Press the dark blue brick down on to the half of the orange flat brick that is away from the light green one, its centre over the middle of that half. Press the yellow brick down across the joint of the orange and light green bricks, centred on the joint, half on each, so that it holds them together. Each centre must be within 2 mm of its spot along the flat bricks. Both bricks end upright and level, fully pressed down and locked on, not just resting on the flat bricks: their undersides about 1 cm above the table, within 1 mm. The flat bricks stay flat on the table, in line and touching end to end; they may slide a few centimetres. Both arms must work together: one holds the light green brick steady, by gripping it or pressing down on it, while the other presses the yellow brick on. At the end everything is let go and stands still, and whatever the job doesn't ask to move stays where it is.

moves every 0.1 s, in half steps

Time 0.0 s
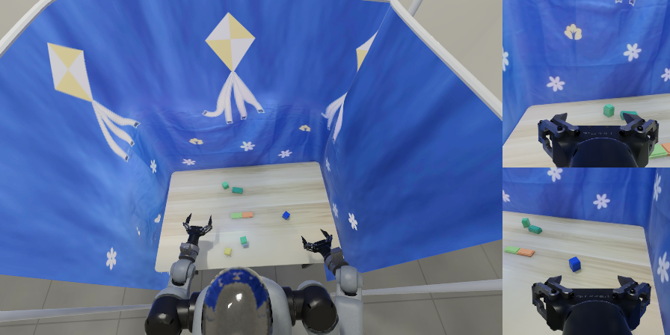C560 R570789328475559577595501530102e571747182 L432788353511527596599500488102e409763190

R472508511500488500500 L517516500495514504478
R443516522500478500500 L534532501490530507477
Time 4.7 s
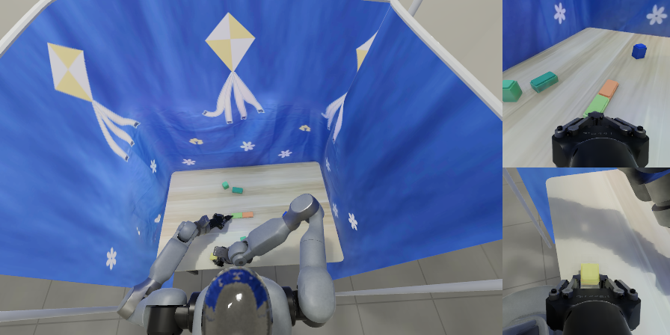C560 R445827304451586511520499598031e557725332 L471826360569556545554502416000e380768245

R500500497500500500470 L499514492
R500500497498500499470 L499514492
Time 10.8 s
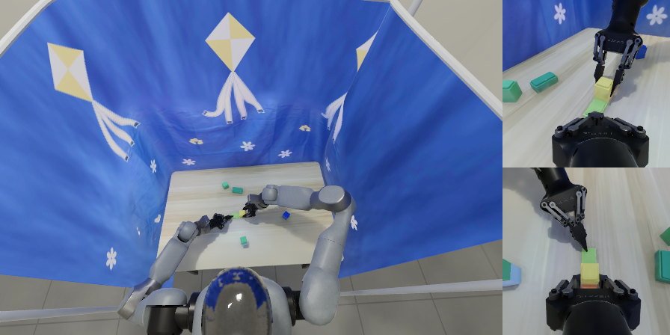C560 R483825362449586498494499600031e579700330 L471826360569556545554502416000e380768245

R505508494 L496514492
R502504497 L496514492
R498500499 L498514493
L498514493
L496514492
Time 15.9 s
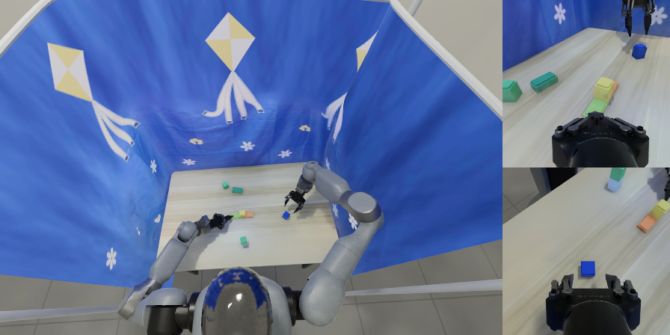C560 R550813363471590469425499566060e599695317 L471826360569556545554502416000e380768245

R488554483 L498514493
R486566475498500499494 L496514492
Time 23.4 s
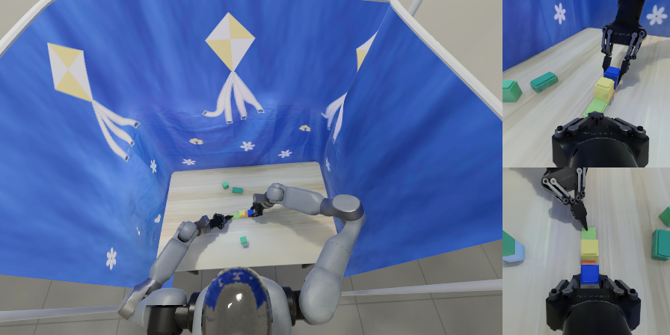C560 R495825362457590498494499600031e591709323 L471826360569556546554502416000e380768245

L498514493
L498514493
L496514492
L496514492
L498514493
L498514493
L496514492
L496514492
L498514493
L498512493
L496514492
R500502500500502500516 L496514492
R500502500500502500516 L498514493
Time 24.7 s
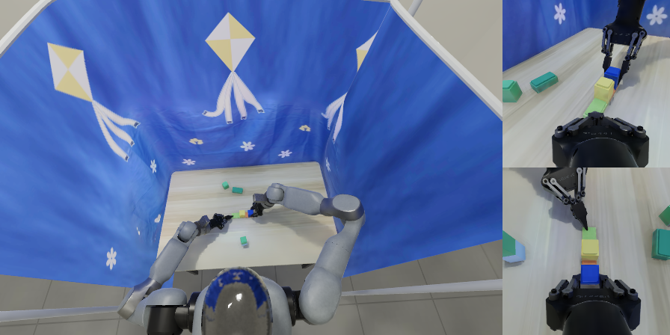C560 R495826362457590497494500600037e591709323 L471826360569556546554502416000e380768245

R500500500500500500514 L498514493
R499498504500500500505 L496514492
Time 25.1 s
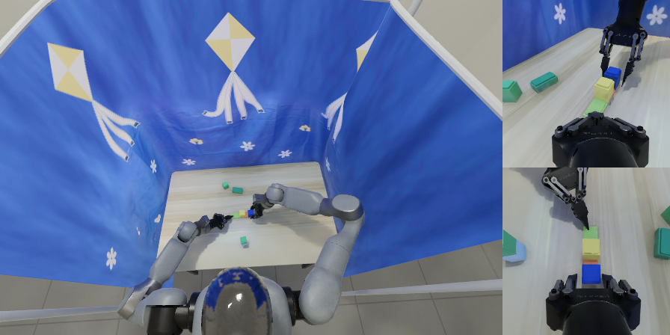C560 R495826362458591497494500600046e591709323 L471826360569556546554502416000e380768245

R499498504 L498514493
R500470503 L499508494
R499442502 L501502498
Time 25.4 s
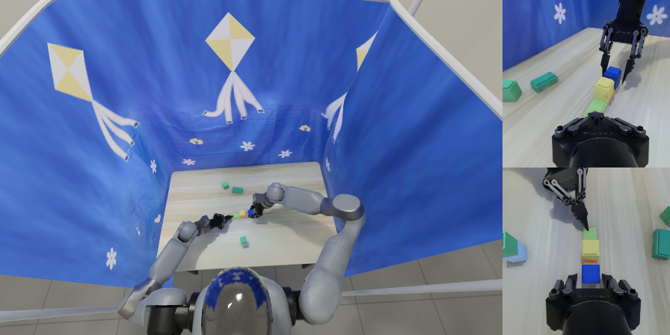C560 R495823362458591497494500600046e592707322 L471826360569556545554502416000e380768246

R513414502502500501518 L505492504
R529404502502500501518 L506484509
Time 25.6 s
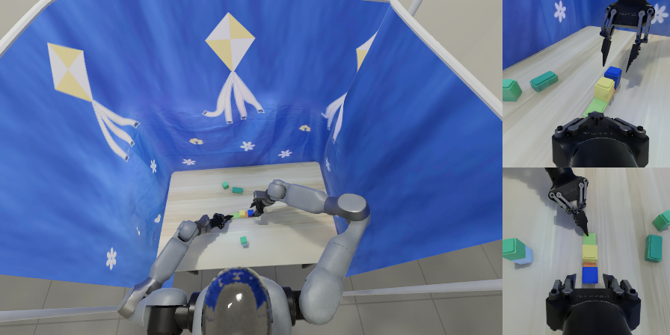C560 R497814362458591497494500600055e595702321 L471826360568558545554501416000e380768246

R545422504500500500525 L506462509500500500514
R546442502500500500515 L505440506501500498508
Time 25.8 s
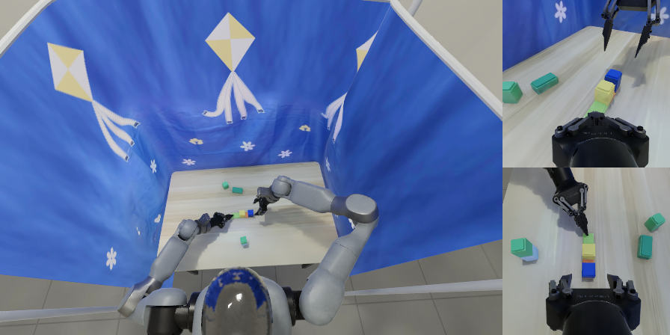C560 R501806363458590497494500600069e598698318 L471823360568558544554501416005e380768247

R530474500500500500509 L488422493501500498539
R510492500 L472414481503500500533
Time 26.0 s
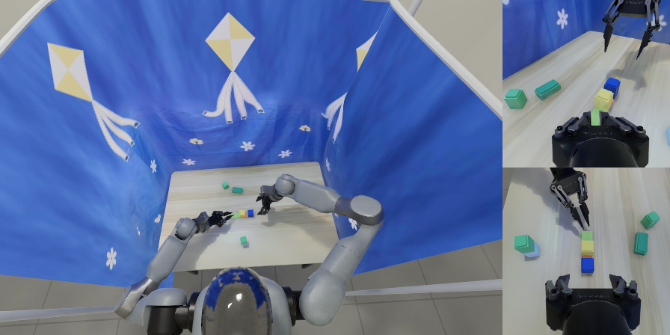C560 R504804363457590498495500600074e600696316 L469816359568558545555500416025e377766246

R501502496 L468430473503502500540
R501502496 L473446472501502498527e456456479
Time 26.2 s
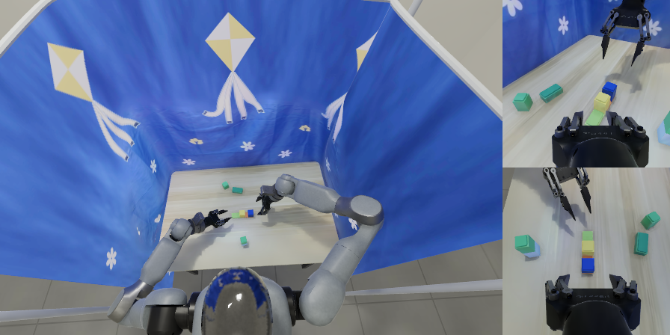C560 R504804363457590498495500600074e600696316 L466809356569558544554500416048e373762243

Re495486504 L484472485500500500517e470470490
Re495486504 L495488496502500501507
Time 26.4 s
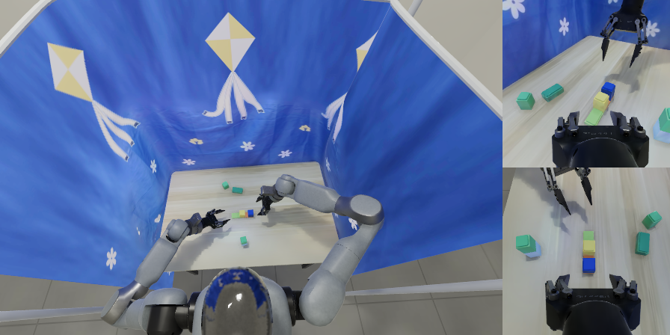C560 R504804362457590497494500600075e600695316 L464808355568558545554501416059e371759243

L503494500
L500496500
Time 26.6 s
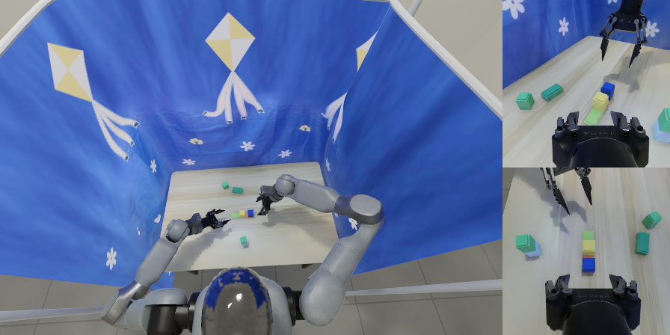C560 R504804363458591497494500600075e600695317 L465808355568558544554500416060e371759242

L502496501
L502496501
L502496501
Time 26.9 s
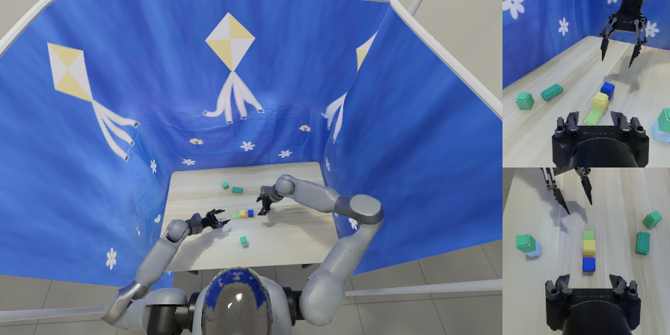C560 R504804362458591497494500600075e600695317 L465807355568558544554500416060e371759242

L500496500
hold
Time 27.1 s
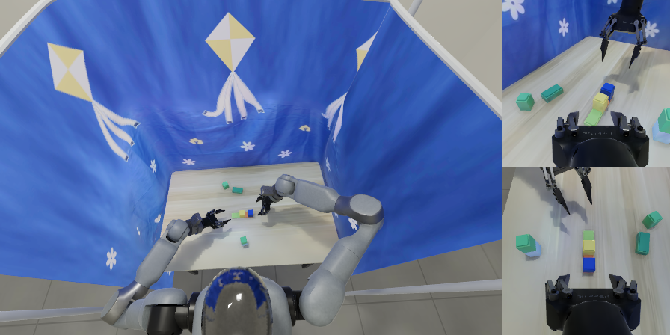C560 R504804362458590497494500600075e600695317 L465807355568558545554501416060e371759242

hold
hold
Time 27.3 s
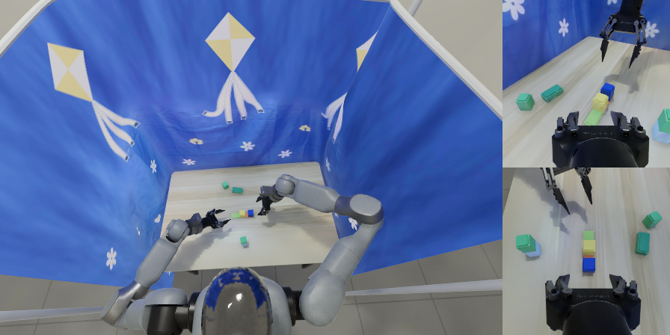C560 R504804362457590497494500600075e600695317 L465807355569558545554501416060e371759242

hold
hold
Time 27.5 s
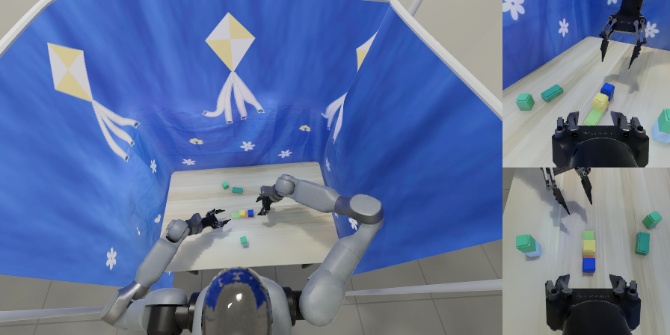C560 R504804362457590497494500600075e600695317 L465807355569558545554501416060e371759242

hold
hold
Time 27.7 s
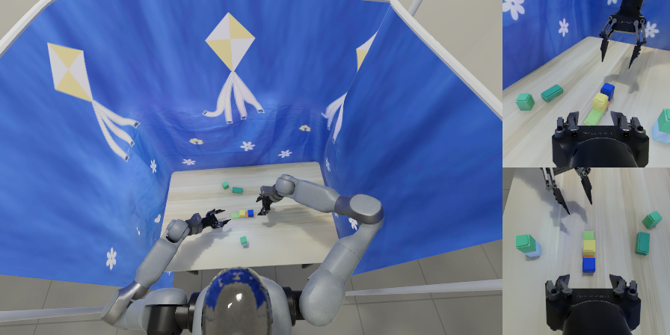C560 R504804362457590497494500600075e600695317 L465807355569558545554501416060e371759242

hold
hold
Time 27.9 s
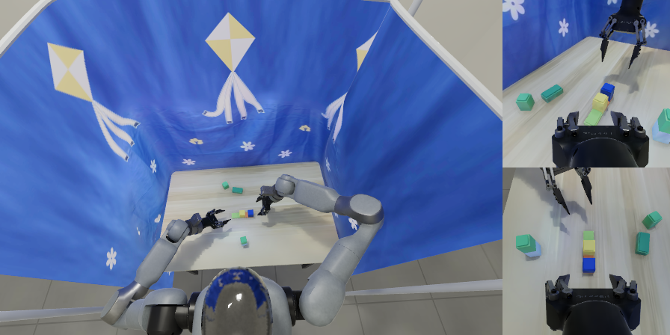C560 R504804362457590497494500600075e600695317 L465807355569558545554501416060e371759242

hold
hold
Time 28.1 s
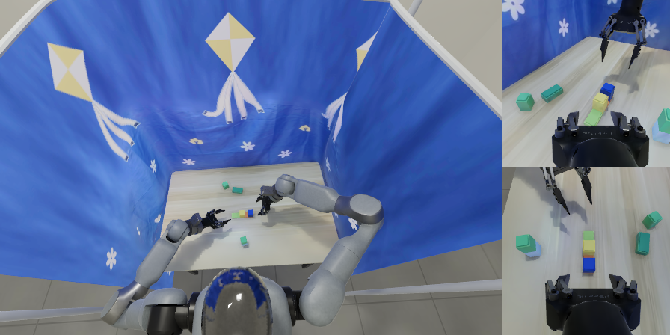C560 R504804362457590497494500600075e600695317 L465807355569558545554501416060e371759242

hold
hold
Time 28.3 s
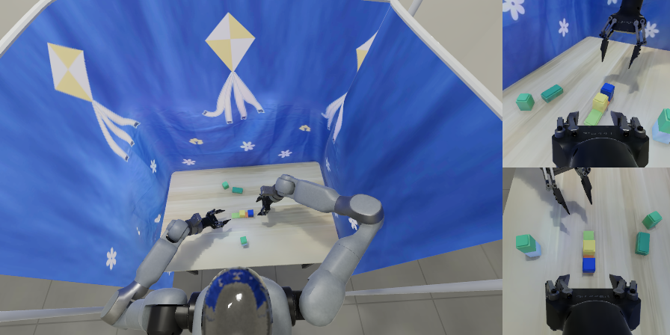C560 R504804362457590497494500600075e600695317 L465807355569558545554501416060e371759242

done
